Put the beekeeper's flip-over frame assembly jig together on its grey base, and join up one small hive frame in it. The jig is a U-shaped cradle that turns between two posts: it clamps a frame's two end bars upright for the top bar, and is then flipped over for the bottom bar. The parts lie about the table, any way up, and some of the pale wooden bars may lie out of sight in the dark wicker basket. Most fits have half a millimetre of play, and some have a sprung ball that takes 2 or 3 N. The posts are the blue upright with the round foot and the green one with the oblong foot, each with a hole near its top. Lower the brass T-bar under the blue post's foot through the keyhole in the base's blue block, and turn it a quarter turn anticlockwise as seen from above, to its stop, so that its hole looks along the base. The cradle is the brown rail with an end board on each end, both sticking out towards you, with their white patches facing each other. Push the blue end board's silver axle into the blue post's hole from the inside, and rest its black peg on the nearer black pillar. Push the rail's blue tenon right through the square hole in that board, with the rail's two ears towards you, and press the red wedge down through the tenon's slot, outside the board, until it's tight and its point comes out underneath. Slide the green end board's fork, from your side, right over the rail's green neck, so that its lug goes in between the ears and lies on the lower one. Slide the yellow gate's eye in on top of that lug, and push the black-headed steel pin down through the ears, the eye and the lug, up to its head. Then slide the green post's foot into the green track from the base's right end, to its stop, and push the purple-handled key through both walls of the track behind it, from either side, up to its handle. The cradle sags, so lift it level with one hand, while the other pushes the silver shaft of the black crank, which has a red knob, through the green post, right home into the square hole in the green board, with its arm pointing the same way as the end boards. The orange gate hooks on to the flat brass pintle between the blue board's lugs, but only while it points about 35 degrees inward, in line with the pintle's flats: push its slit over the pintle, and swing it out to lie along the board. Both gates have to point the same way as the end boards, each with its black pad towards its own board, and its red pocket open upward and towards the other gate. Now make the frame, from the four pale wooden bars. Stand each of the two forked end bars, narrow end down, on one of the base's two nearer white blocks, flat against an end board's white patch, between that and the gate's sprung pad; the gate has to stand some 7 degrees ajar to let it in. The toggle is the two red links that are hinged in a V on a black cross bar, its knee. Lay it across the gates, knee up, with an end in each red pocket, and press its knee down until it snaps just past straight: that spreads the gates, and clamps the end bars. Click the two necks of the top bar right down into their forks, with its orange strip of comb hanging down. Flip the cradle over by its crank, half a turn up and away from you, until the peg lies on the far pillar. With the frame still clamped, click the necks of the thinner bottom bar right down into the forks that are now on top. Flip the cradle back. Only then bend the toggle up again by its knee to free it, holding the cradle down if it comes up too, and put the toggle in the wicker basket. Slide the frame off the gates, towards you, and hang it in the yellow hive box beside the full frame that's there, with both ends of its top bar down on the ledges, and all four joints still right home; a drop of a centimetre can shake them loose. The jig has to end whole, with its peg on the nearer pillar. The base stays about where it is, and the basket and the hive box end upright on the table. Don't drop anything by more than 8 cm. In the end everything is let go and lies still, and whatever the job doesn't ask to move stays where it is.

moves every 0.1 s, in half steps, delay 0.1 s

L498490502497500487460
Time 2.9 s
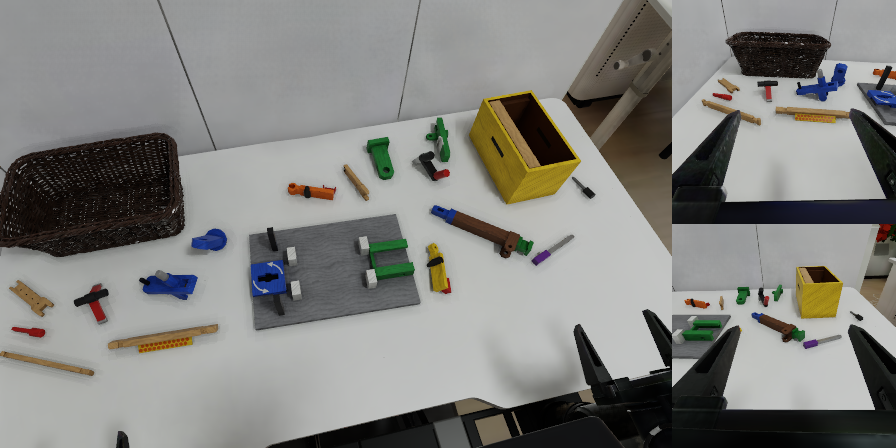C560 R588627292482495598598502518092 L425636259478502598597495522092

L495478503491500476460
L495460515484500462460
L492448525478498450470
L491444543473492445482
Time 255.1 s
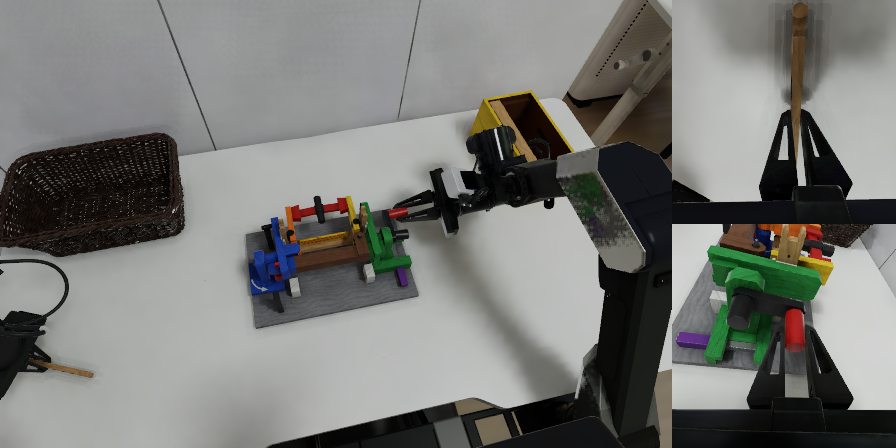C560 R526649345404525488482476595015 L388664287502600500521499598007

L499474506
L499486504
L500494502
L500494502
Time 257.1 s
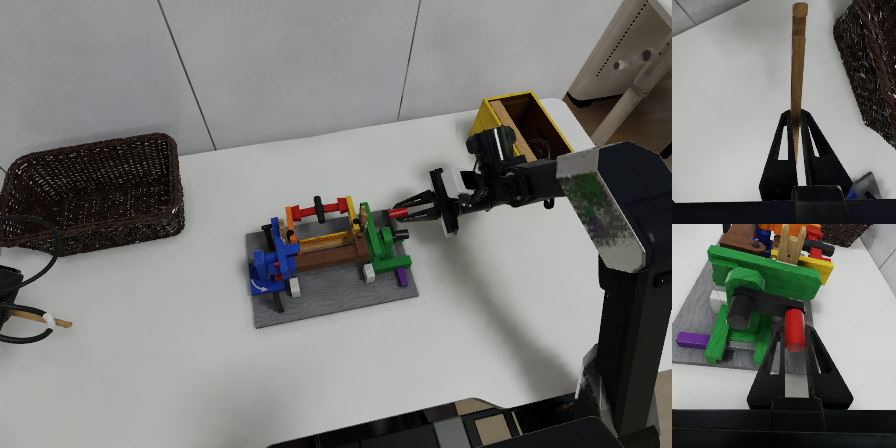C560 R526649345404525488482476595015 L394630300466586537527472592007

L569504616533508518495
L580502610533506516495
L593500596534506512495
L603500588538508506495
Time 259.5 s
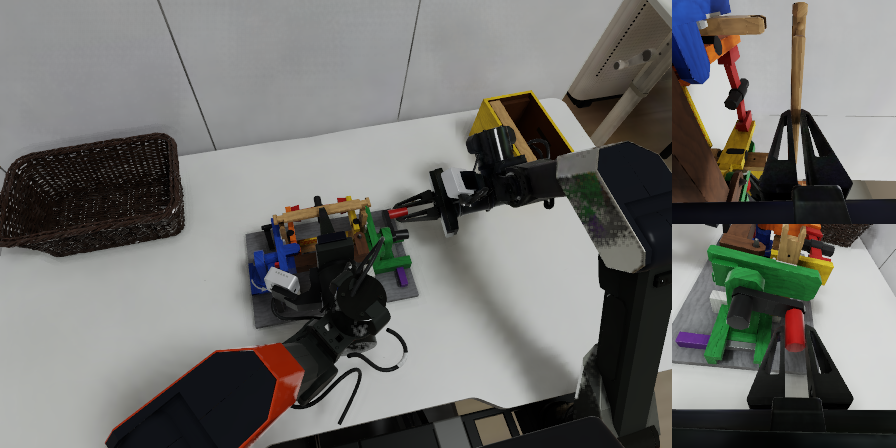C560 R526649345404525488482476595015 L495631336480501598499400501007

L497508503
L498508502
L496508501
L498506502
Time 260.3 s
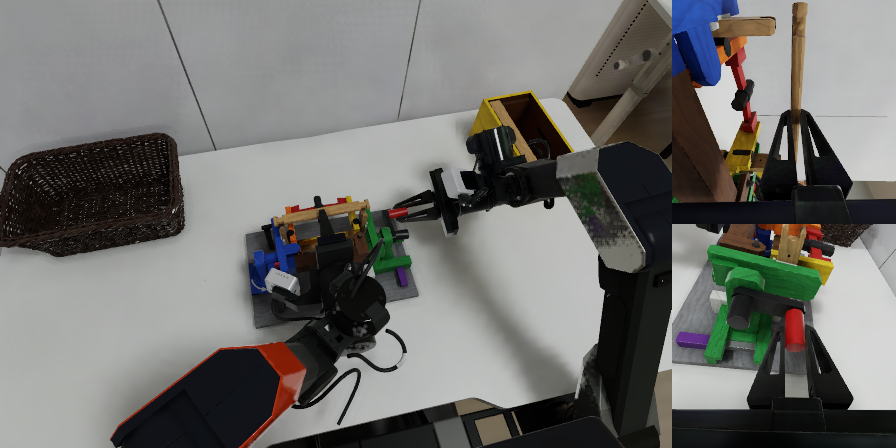C560 R526649345404525488482476595015 L495632336480502598499400501007

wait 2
L500504500500502500495
L502508498500506502495
L500510500
L498512500
L500510500
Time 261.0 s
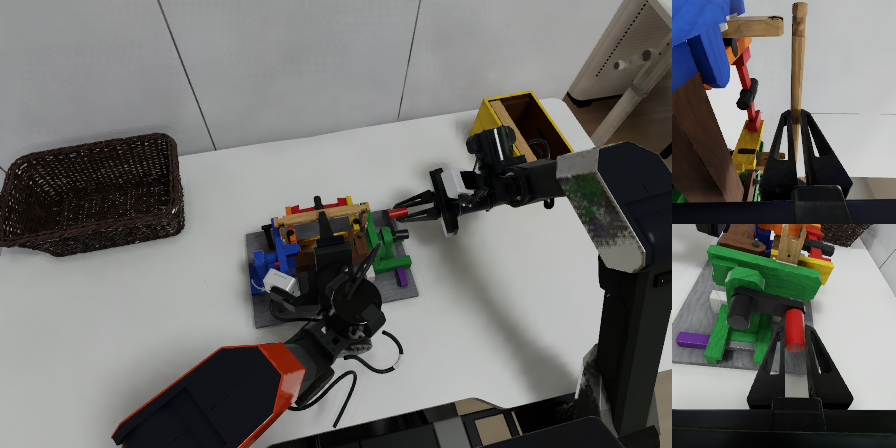C560 R526649345404525488482476595015 L495633336482502598499400502007

L502510498
L502508498
L502510498
L502512498
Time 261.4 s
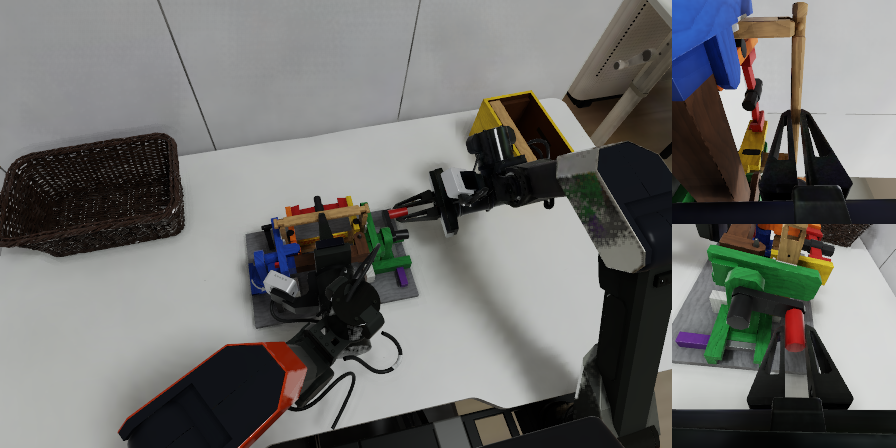C560 R526649345404525488482476595015 L495635336482501598499400501007

L502514498
L502514498
L502514498
L500518498495502505495
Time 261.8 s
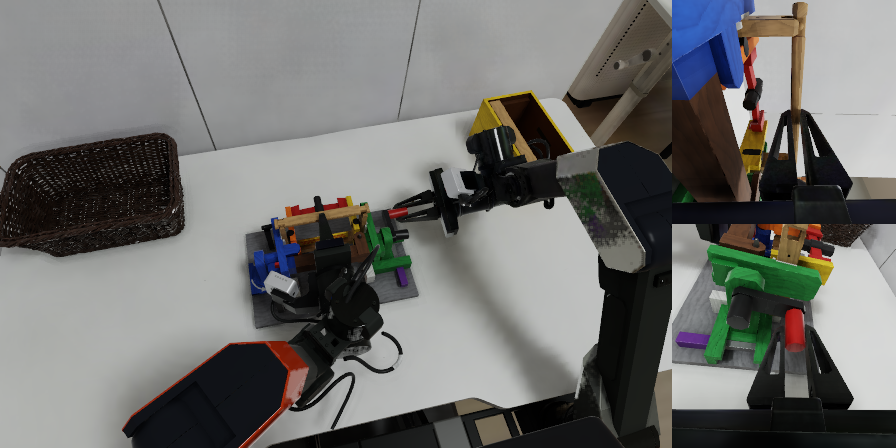C560 R526649345404525488482476595015 L495635336482500598498400500007

L500524498494502507495
L500524498494500507495
L500528498492500508495
L500534498492500510495
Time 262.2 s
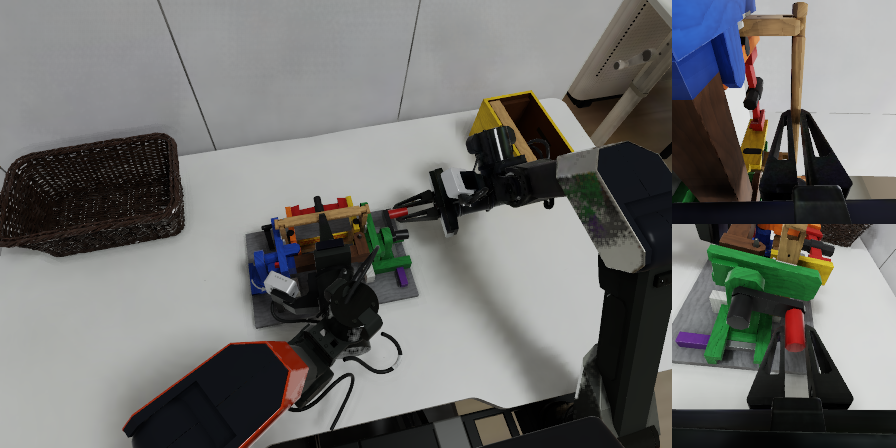C560 R526649345404525488482476595015 L495635336483500599498400500007

L500534498492500510495
L500540498489500512495
L498546498489500514495
L498544498489500514495
L498550498486500515495
L498556498486500517495
L498556498486500517495
L498562498484500519495
L498566498481500520495
L498566498483500521495
L498568498483500521495
L498572498481500520495
L497566497484500519495
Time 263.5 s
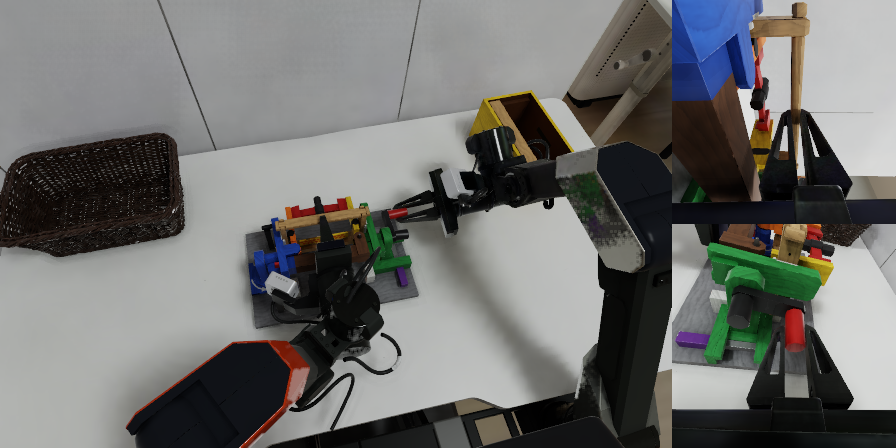C560 R526649345404525488482476595015 L496637336483502598500400502007

L497572497481500520495
L497578495481500522495
L497576495481500522495
L497576497481500520495
L497576497481500520495
L497576497481500522495
L497576497481500522495
L497576497481500520495
L497576495481500522495
L497576495481500522495
L497576497481500520495
L498536500492500510514
L500496500500500498511
L507498479500500498507
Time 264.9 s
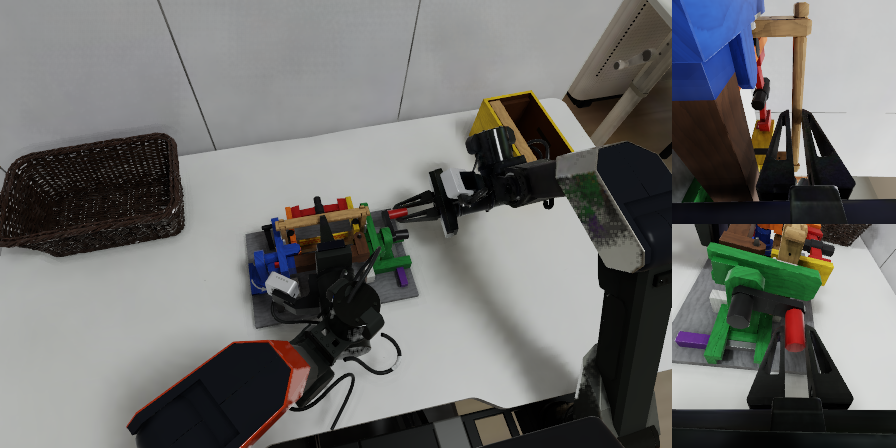C560 R526649345404525488482476595015 L496637336483502598500400502013

L511496459
L518498438
L520494429
L499476457496510509500
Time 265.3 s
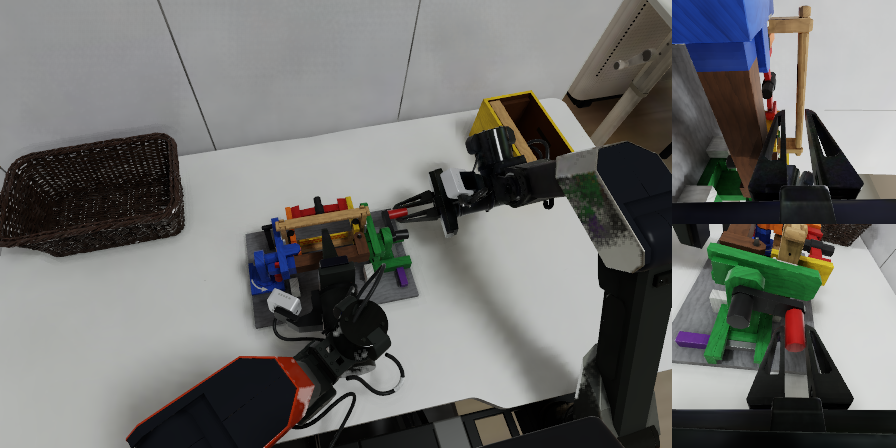C560 R526649345404525488482476595015 L497638329481503598501400503016

L478462487492516519500
L437442515488520526500
L414432528485524531500
L388426514486530536534
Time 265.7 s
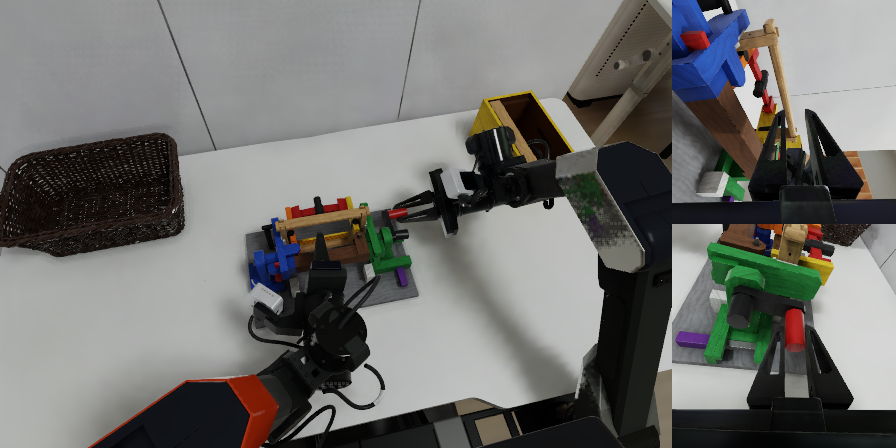C560 R526649345404525488482476595015 L492632327496509599518402510016

L380428496486536538534
L381444474489538539520
L390452461496540536500
L408468451501542533500
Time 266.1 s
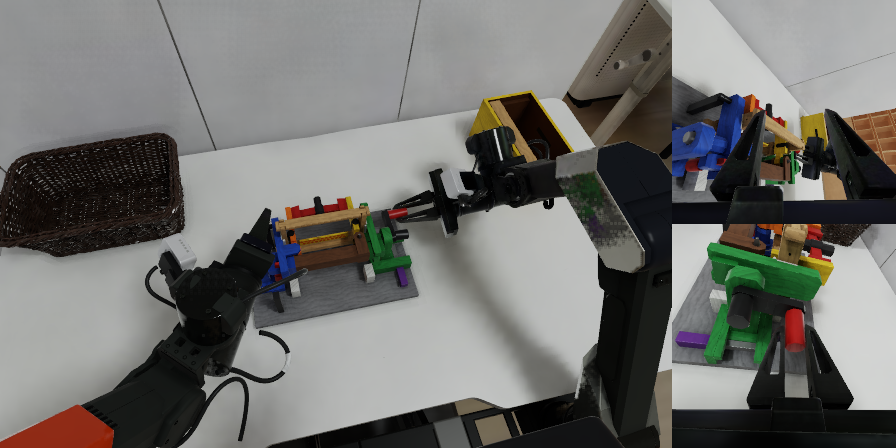C560 R526649345404525488482476595015 L473622325522522595549413508049

L419472449506540530500
L433474450511540525500
L441472452516540522500
L448472456519534516500
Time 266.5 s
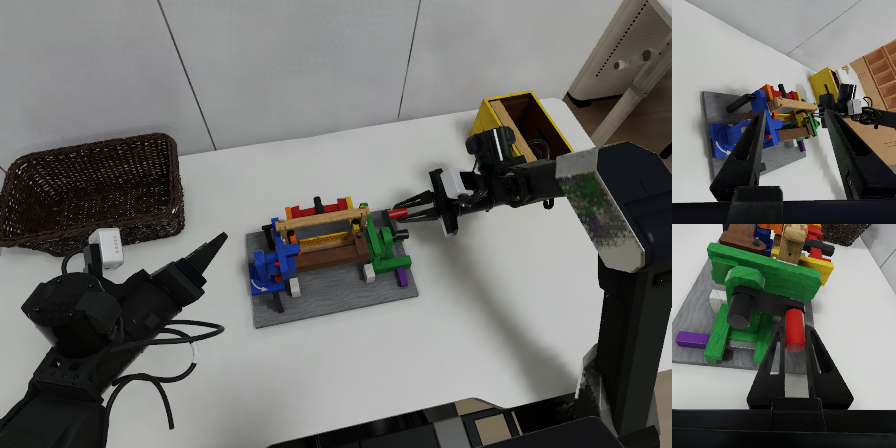C560 R526649345404525488482476595015 L460617315549525584566427484049

L456470458520528513500
L467470462520522511500
L472470467519518506500
L483480482512510503500
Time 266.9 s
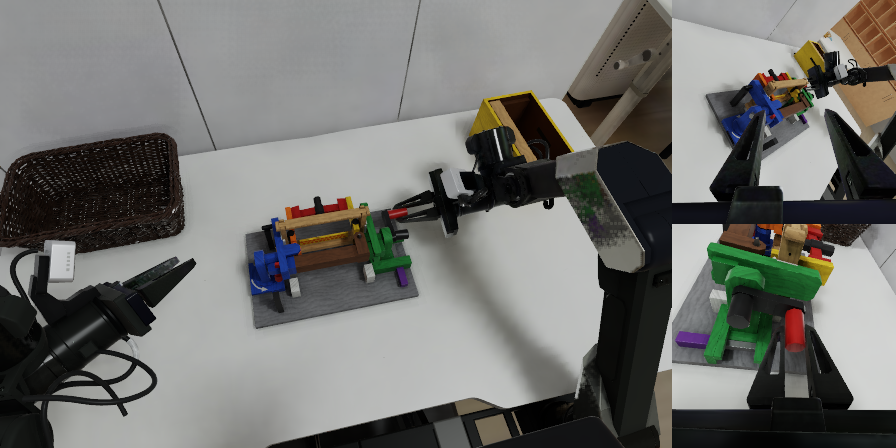C560 R526649345404525488482476595015 L454613306564520574566436460049

L490490498
L498494500
L500494500
L500494500
L500494500
L500496500
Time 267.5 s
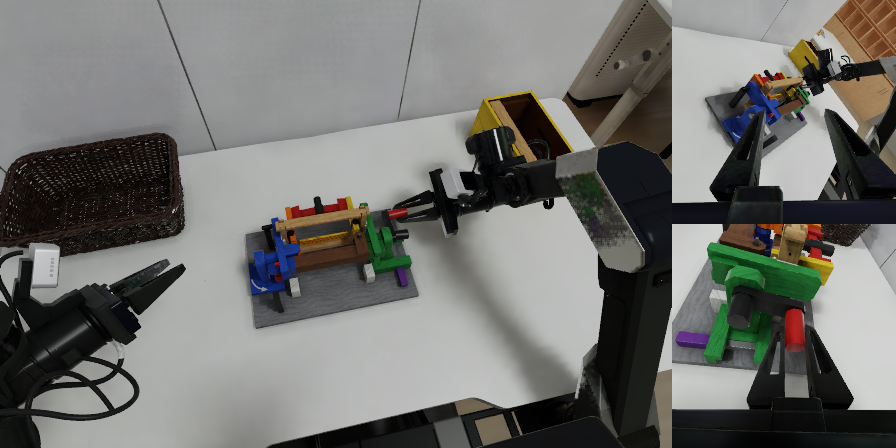C560 R526649345404525488482476595015 L452612305566518573565437457049

hold
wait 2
R498480500
R497460497
R498450491
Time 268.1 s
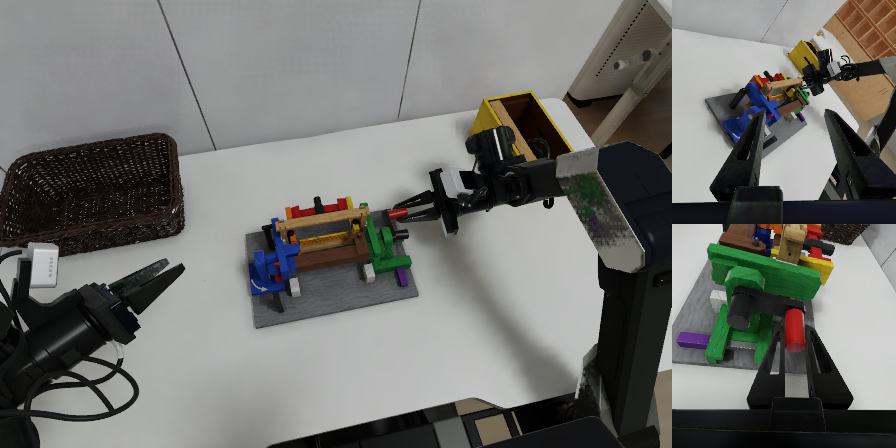C560 R526649345404526488482478596015 L452611305566518573565438456049

R499444487505498505490
R501440476505498505490
R503440466503496505490
R504444454505496507490
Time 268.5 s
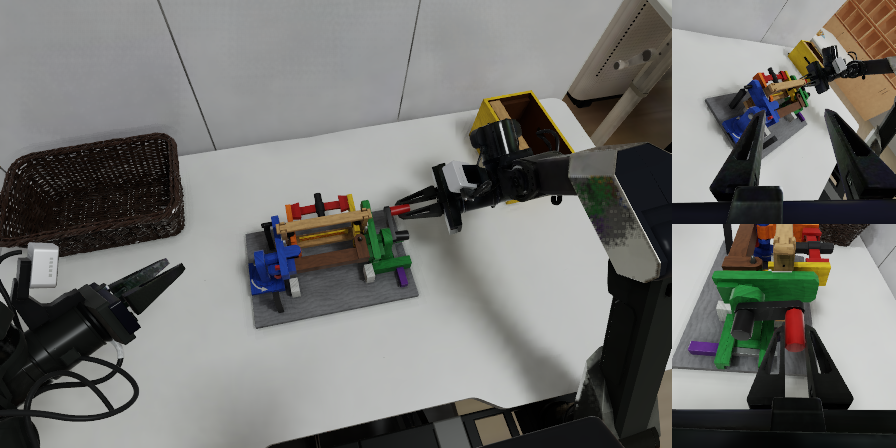C560 R526643343405528490483477596015 L452611305566518573565438456049

R506452444503496507490
R508468436501496504490
R506482434
R505498440
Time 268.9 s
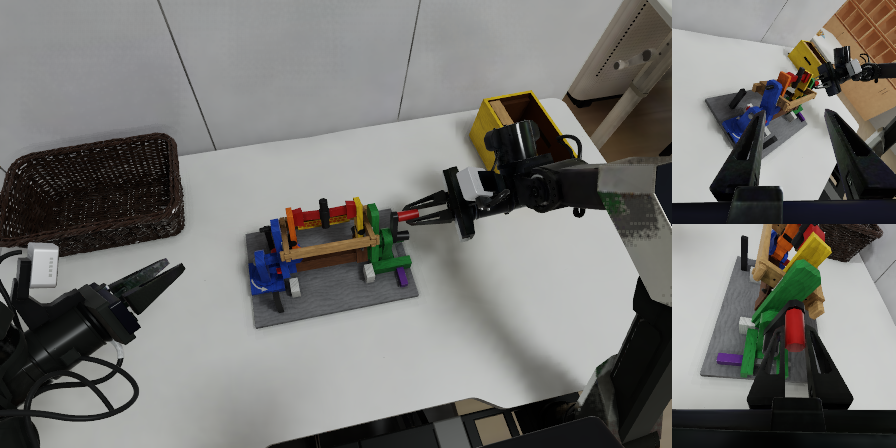C560 R528637335404526490483474595015 L452611305566518573565438456049

R506510444
R504522452
R503528460
R501518476
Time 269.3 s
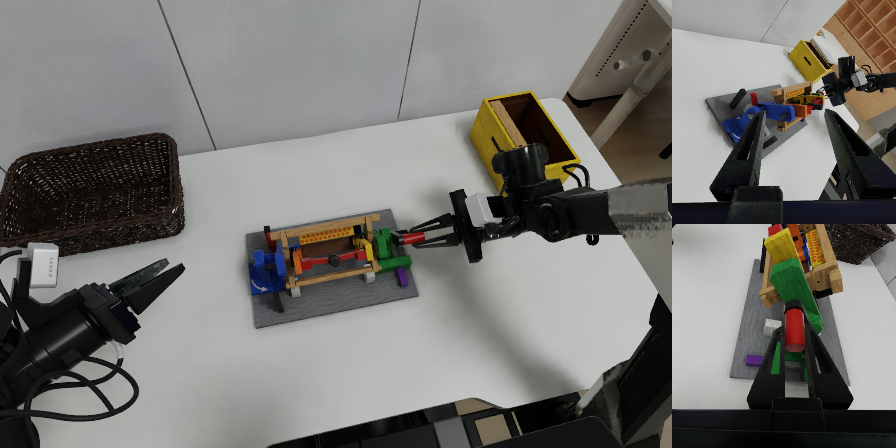C560 R530640326404525489483474595015 L452611305566518573565438456049

R499516485
R500510492
R499512494
R499508496
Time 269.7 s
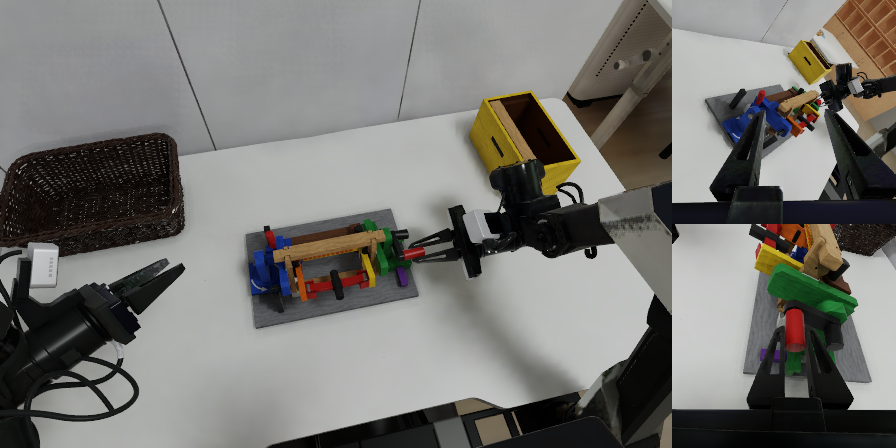C560 R530645323404527489482477596015 L452611305566518573565438456049

R498504498
R498502498
R498498498
R498498498
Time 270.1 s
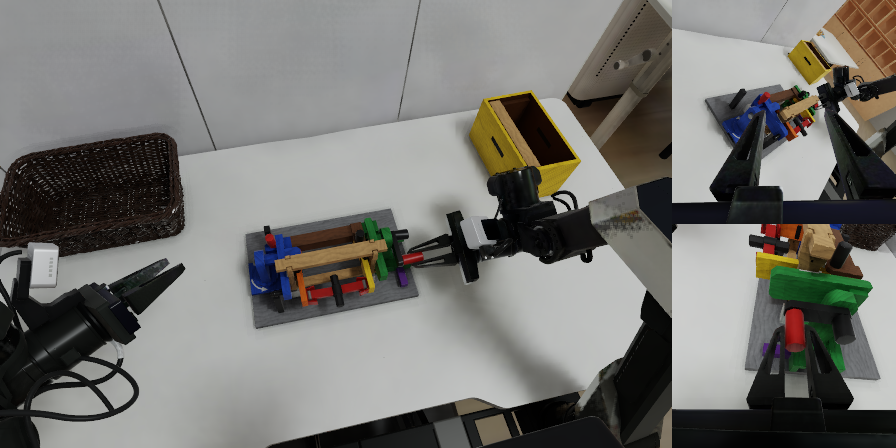C560 R530648323404527489482476595015 L452611305566518573565438456049

R498500500
hold
hold
R498496498
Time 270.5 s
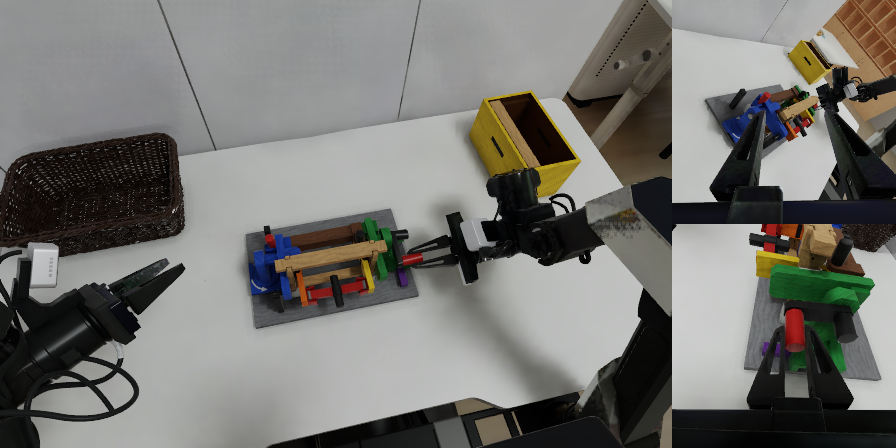C560 R530649323404526489482475595015 L452611305566518573565438456049

R498496500
R498496500
R498496500
R498496500
R498496500
R498496500 L525516506486498497477
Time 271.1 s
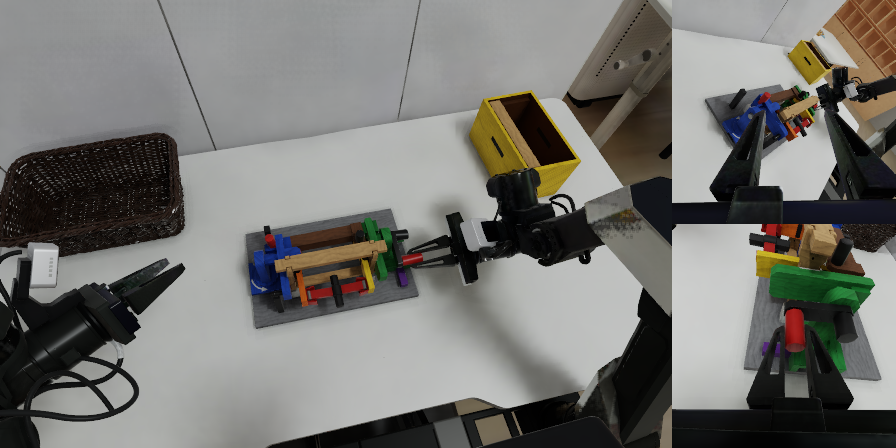C560 R530649323404526489482475595015 L452611305566518573565438456049

R498496500 L550532513473496494477
R498496498 L582548508462500494487
R498496498 L595560505458498495500
R498494500 L604566492457496499500
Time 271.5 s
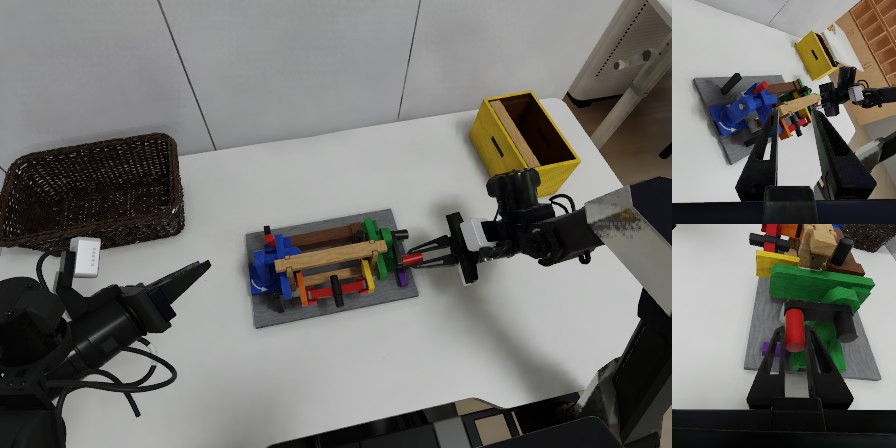C560 R530649323404526489482475595015 L462618307563529572564429473027

R498494500 L606566482459496501500
R498496500 L605564468466496507500
R498496498 L601564459469494510500
R498496498 L590556452476494509500
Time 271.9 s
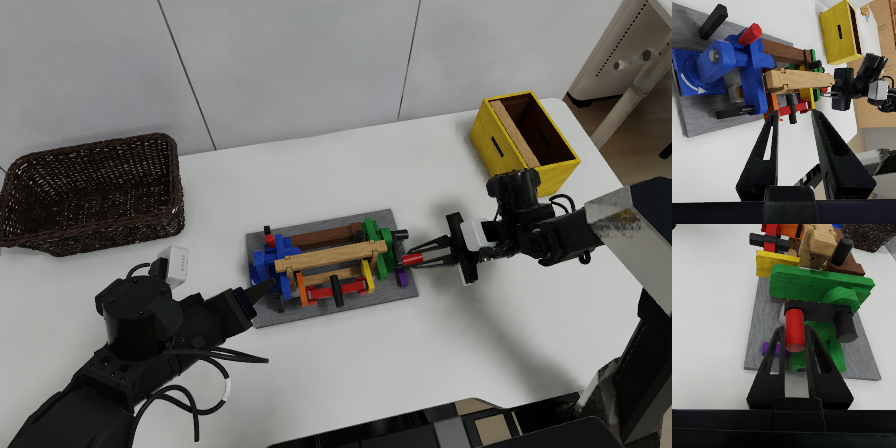C560 R530649323404526489482475595015 L480630304557548567566425498027

R498496500 L578548454483496511500
R498494500 L565546473490498510500
R498494500 L559546494492500507500
R498496500 L542546515495500505500
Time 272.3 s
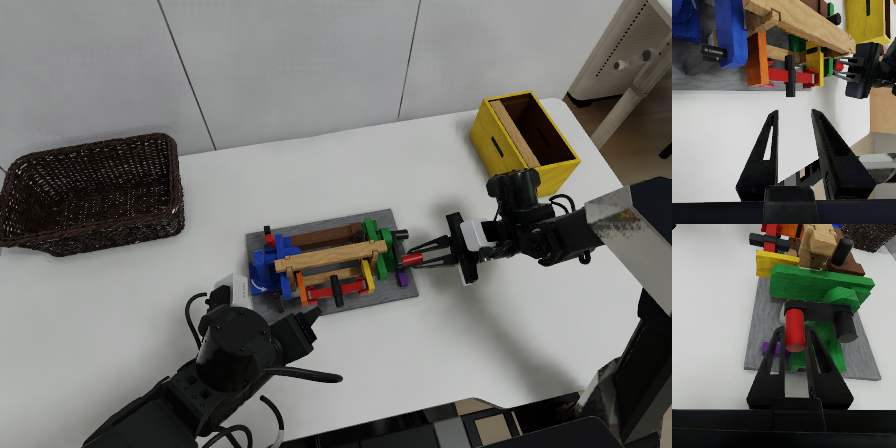C560 R530649323404526489482475595016 L494638298550558564570429509027

R498496498 L529540525
R498496498 L515524518
R498496500 L505512507
R498494500
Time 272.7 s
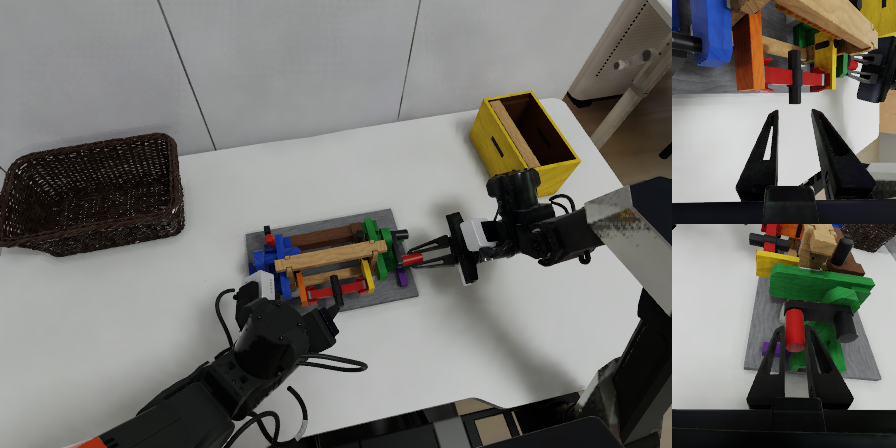C560 R530649323404526489482475595016 L499644301549560563571431510027

R498496500
R498496498
R498496498
R498494500
R498494500
R498496500 L508508510
R498496498 L517518518500498502500
R498496498 L520526523
R498494500 L518528520
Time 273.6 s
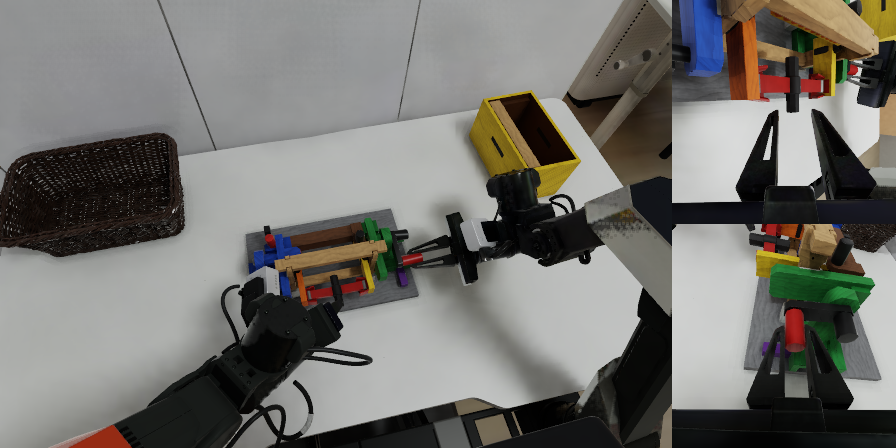C560 R530649323404526489482475595016 L500646304549560564572431510027

R498494500 L512518513
R498496500 L508514508500500502489
R498496498 L508510510500500500489
R498496498 L507506506500502500494
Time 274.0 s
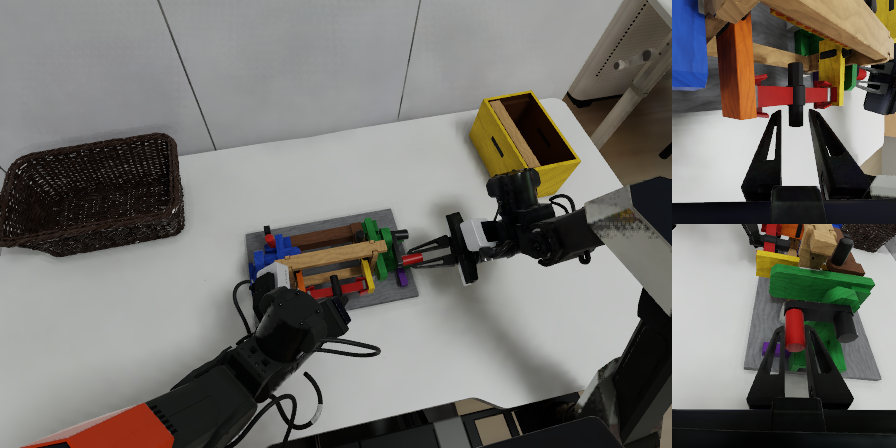C560 R530649323404526489482475595016 L503649306548560564572431510020

R498496500 L502500502
R498494500 L500492500
R498494500 L500488500
R498496498 L498484500
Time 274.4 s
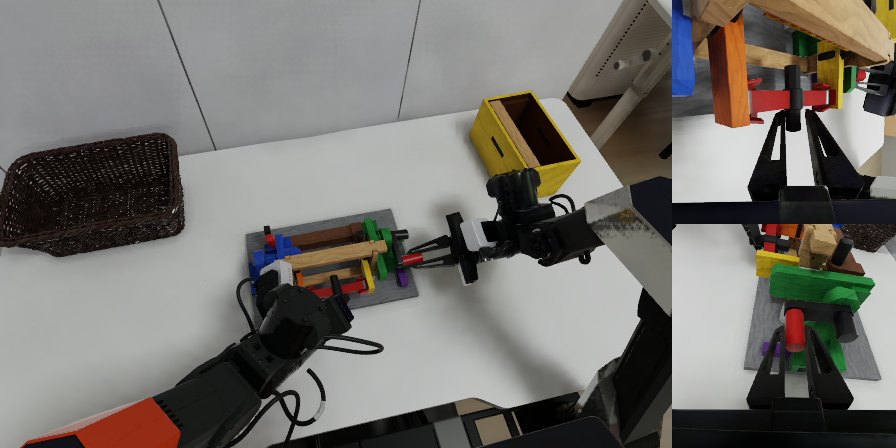C560 R530649323404526489482475595016 L503649307548561563572431510017

R498496498 L500480500
R498496500 L500480500
R498494500 L502480502
R498494500 L502482502
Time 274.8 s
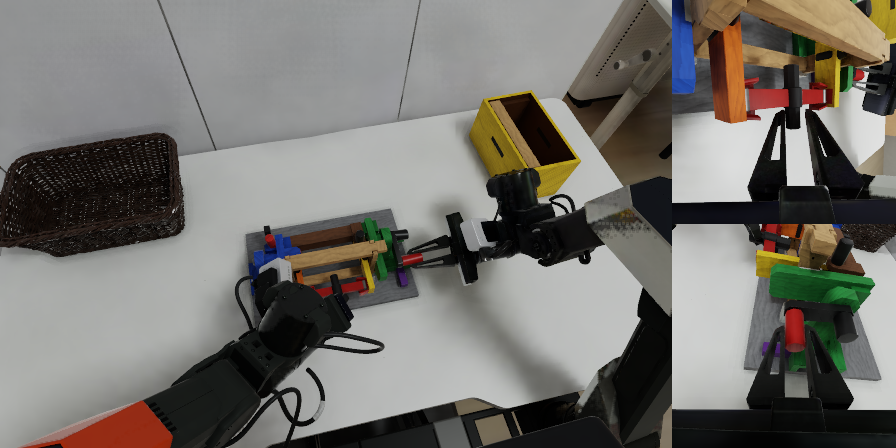C560 R530649323404526489482475595016 L503647307548562563573432511017

R498496498 L502488502
R498496498 L500494500
R498494500
R498494500
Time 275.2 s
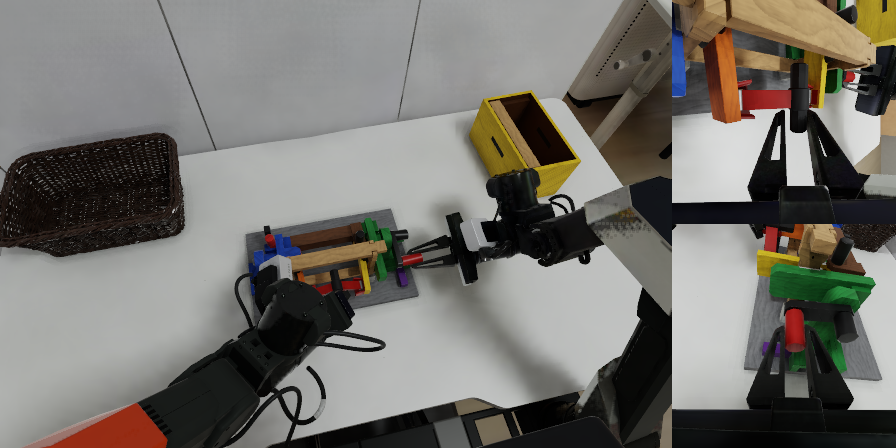C560 R530649323404526489482476595016 L503645307549560563572431510017

R498496498
R498496498
R498496500
R500496500
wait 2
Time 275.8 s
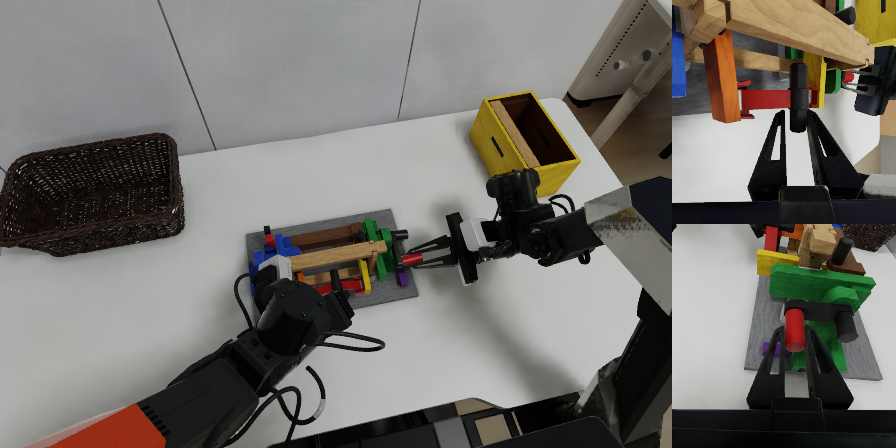C560 R530649323404526489482476595016 L503645307549560563572431510017

L500500500500500500484
L500500500500500500484
L498502502500498502489
L498502502500498502490
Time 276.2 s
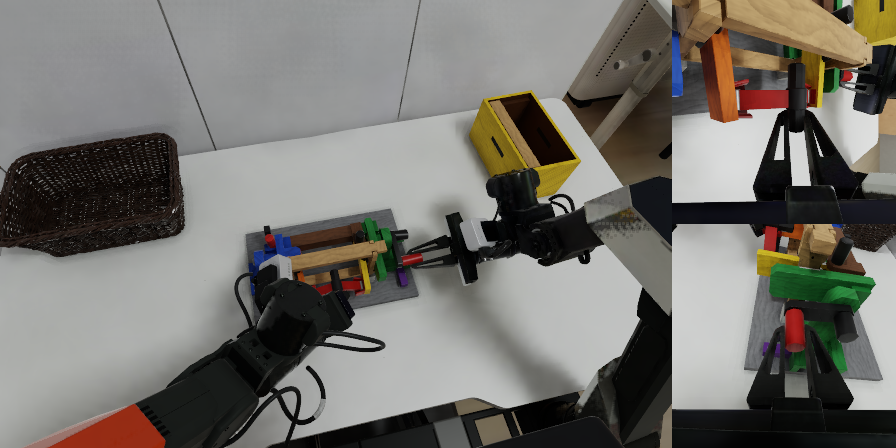C560 R530649323404526489482476595015 L504645307549560563572431510012

L498502500500498502490
L498492498
L501480494500500500490
L502472492
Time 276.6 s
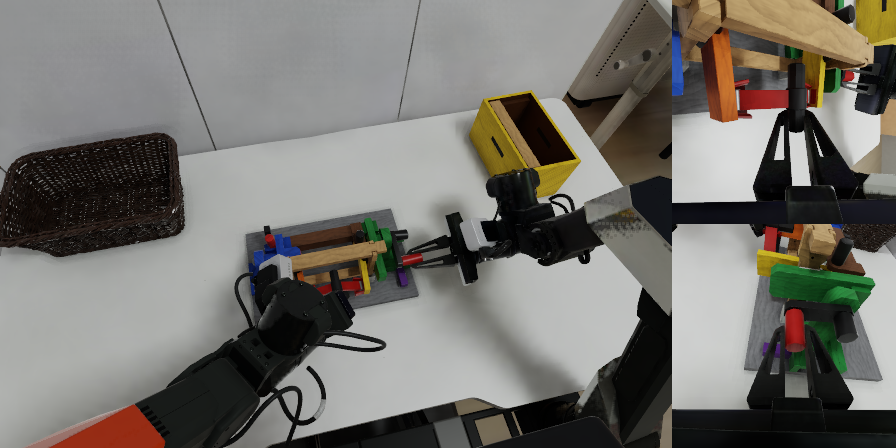C560 R530649323404526488482476595015 L503645307548561563572432510012

L502466492
L504462493
L506458489
L506466489503502497490
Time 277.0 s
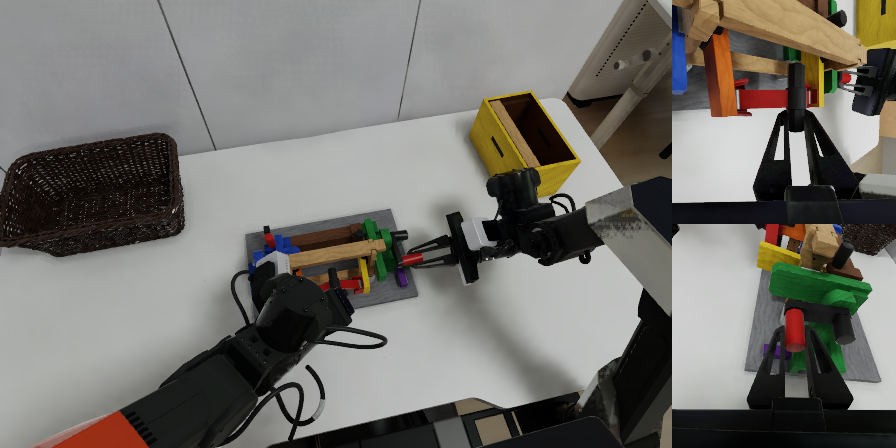C560 R530648323404525488482475595015 L503642306547562563573433513012

R500504500 L508472492503504495490
R500506500 L510482492503504495490
R500506500 L510488494
R500504500 L507494495
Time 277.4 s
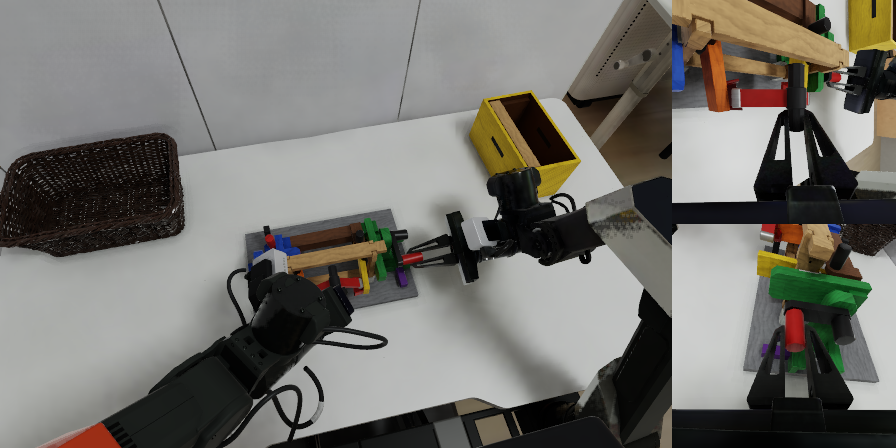C560 R530648323404525488482475595015 L503638306548561564572432511011

L507496497
L504496499
L502498498
hold
hold
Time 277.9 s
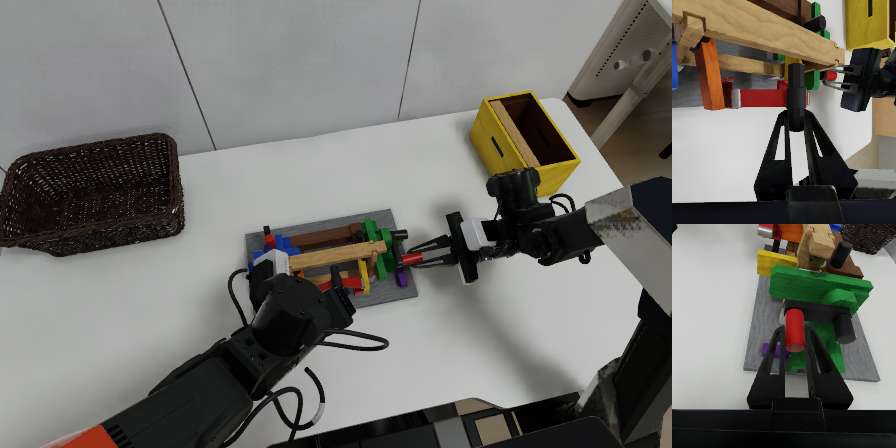C560 R530649323404525488482475595015 L503638305548560564572431510011

hold
hold
L490478492
L481456484
L465424484503498503490
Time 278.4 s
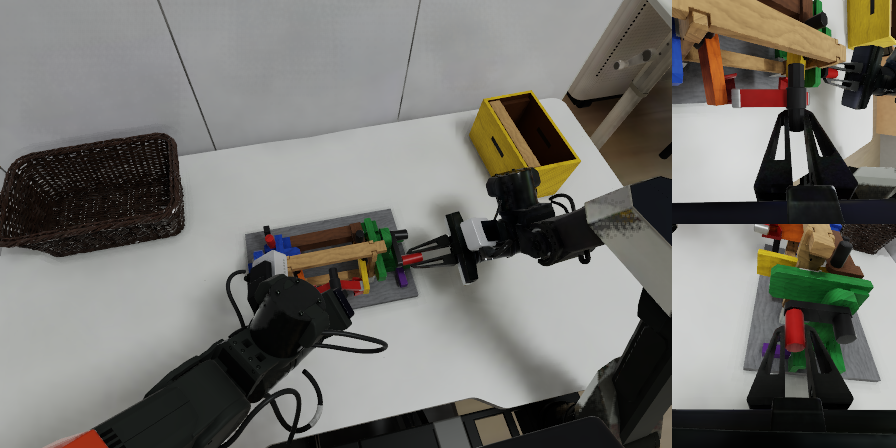C560 R530649323404526488482475595015 L502636304548561562572432511011

L451408489507496506490
L446428521510492510490
L448454548511490515490
L447476562506488518490
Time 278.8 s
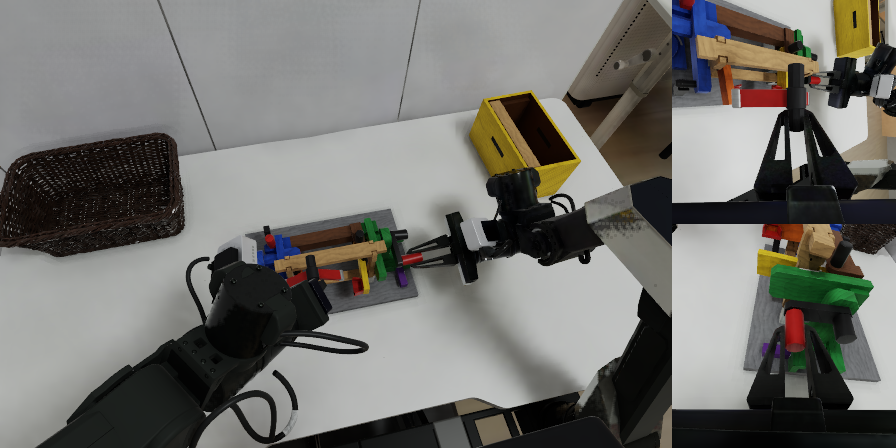C560 R530649323404526488482475595015 L494622304544560566576435508011

L466488544503490513490
L465492548503490513490
L459496555504492517490
L448498568504488519490
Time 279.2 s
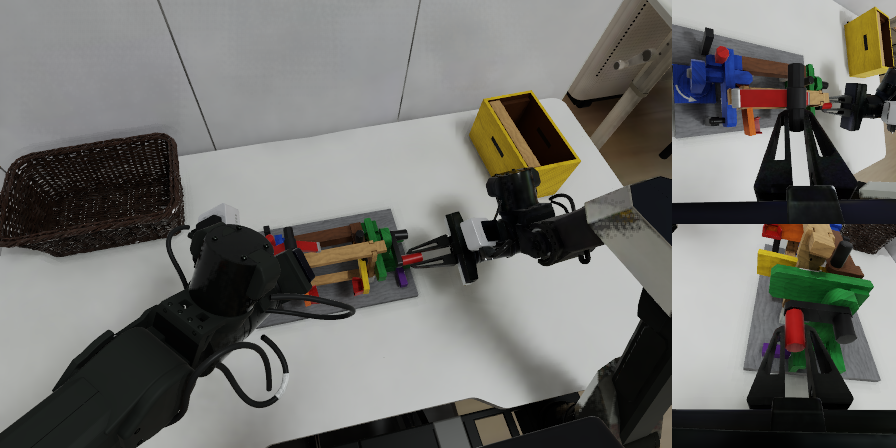C560 R530649323404526488482475595015 L487619312534562571582444510011

L461500549501492513490
L459502548501492513490
L451504553502490517490
L443504563502488519490
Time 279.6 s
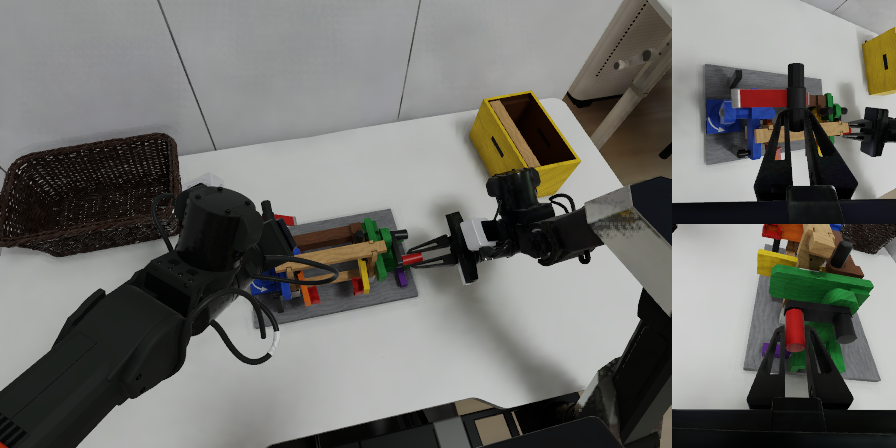C560 R530649323404526488482475595015 L479618322524563574587452512011

L457506546499492514490
L454506543499492514490
L446506548500492516490
L435506555500490518490
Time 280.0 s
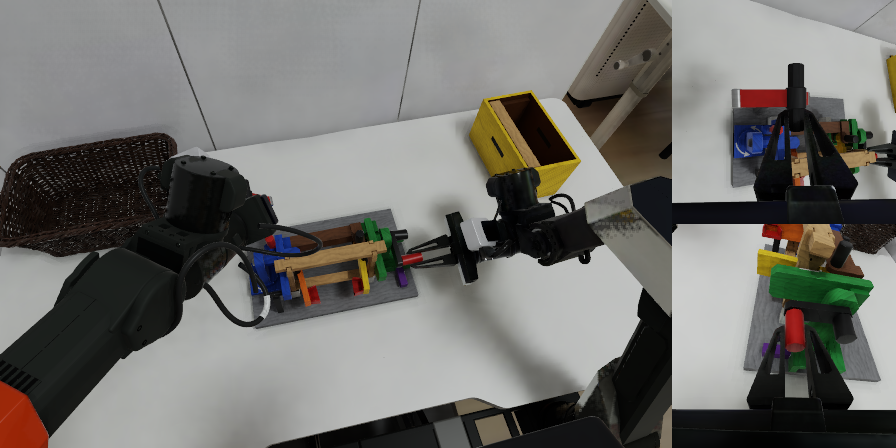C560 R530649323404526488482475595015 L471619331514565575591462515011

L452510541497492514490
L451510538497492512490
L440508540499492516490
L427510545498490518490
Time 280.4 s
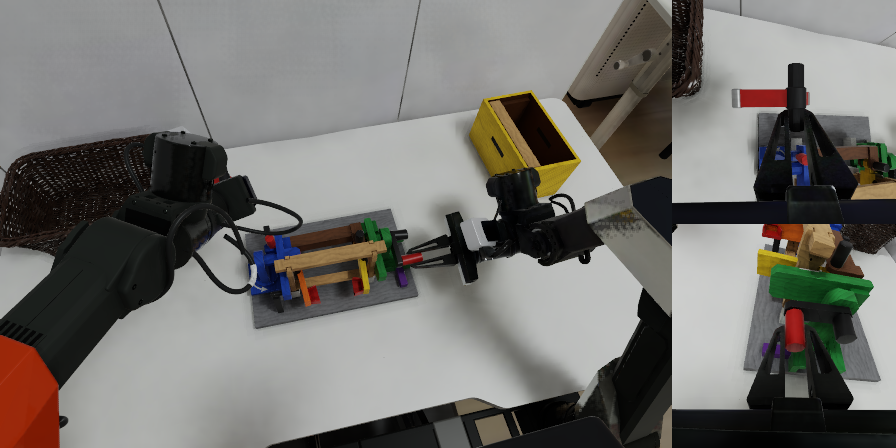C560 R530649323404526488482475595015 L461620339504566575594472519011

L448510533497492514490
L446512531495492511490
L437512533495494515490
L422514538494492517490
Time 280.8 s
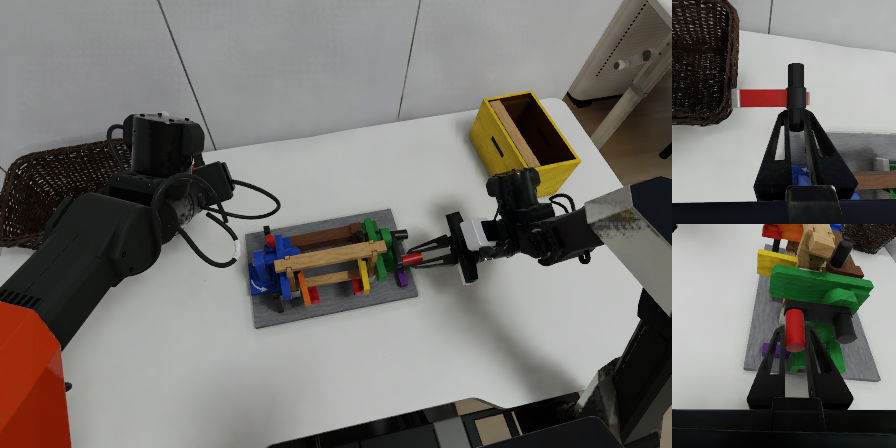C560 R530649323404526488482475595015 L451621345495567574596482522011

L443512528495492511490
L443514524495492511490
L433514524495494515490
L420518527492492517490
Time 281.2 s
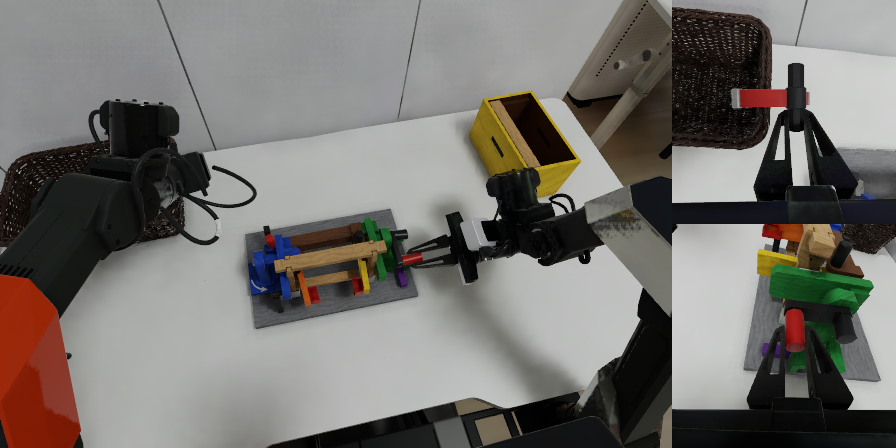C560 R530649323404526488482475595015 L440623350486568572596493526011

L440518522494492511490
L443518518494492509490
L433520516493494513490
L418524519493492515490
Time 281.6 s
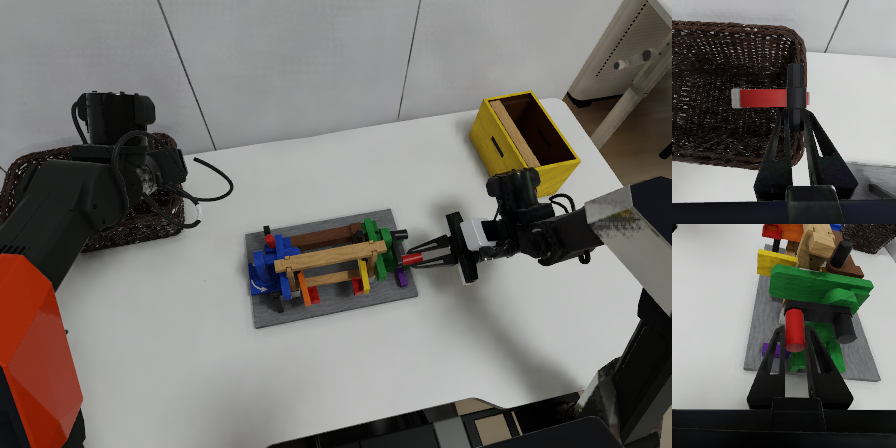C560 R530649323404526488482475595015 L428626354478569569596502529011

L437520515494492511490
L440524511492494508490
L434526510491494512490
L422532511491492512490
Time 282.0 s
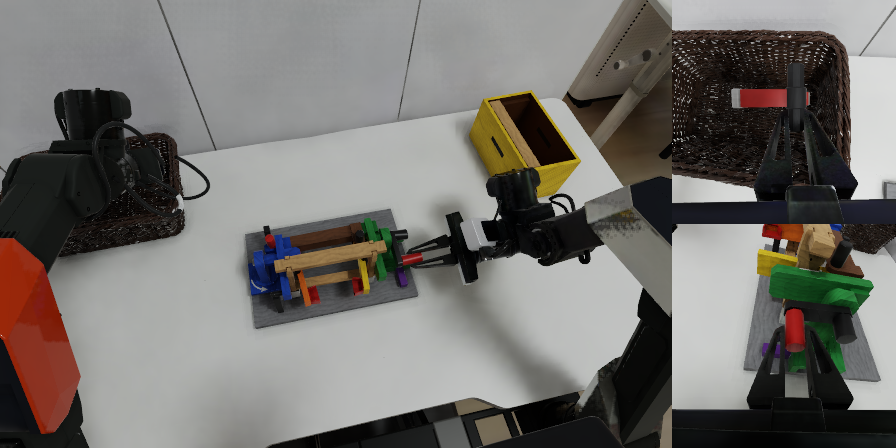C560 R530649323404526488482475595015 L417629357470570565594511531011

L443528508492494508490
L449536507492494507490
L450540505494496509490
L448544503494496509490
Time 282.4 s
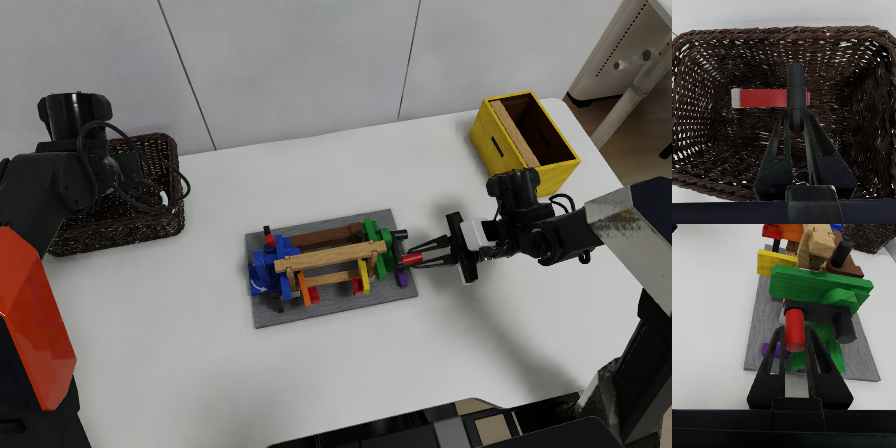C560 R530649323404526488482475595015 L406634359464571561593519533011

L464552496493496503490
L482546496
L493540496
L495532497
